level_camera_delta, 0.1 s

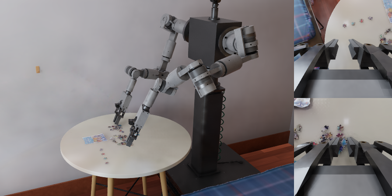R -207 877 1946, -39 91 -16, -37 1 93, 19. L -93 778 1468, -42 91 -2, -5 0 100, 27. Camera 908, 0 34 94, 100 0 0

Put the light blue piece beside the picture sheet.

R498483482499496502499 L500500500500500500499
